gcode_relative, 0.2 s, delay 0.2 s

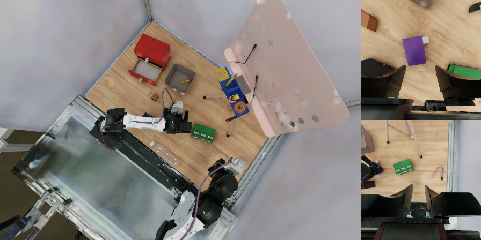R 221 -313 287, 74 1 -67, 1 -100 0, 34. L 296 4 70, 53 26 -81, 49 -87 4, 86. Camera 170 -107 1087, 13 8 -99, 60 -80 1

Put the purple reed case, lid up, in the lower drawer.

T1 G91 G1 X0.0 Y0.0 Z0.0 A0.0 B0.0 C0.0 S33.6
T2 G91 G1 X3.4 Y1.1 Z-4.4 A-0.2 B0.1 C0.5 S85.8
